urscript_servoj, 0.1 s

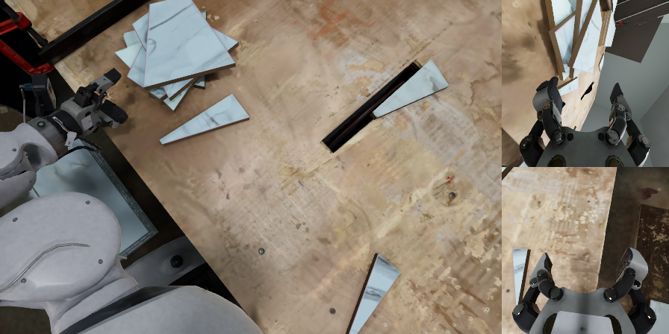R joints -79 -51 111 -126 -38 -5 79, 453 -343 164, 78 21 -59, 28 -96 2, 121. L joints 18 74 37 -138 -72 -25 -8, 136 526 142, 86 31 -40, 38 14 92, 88. Camera 180 129 753, 14 18 -97, 82 -57 2
servoj([-1.3815, -0.8913, 1.9404, -2.1990, -0.6667, -0.0828, 1.3724]) # right
rq_move(0) # right
servoj([0.3203, 1.2934, 0.6452, -2.4078, -1.2599, -0.4380, -0.1385]) # left
rq_move(70) # left

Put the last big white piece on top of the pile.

servoj([0.3499, 1.3134, 0.6350, -2.4166, -1.2693, -0.4476, -0.1520]) # left
rq_move(68) # left
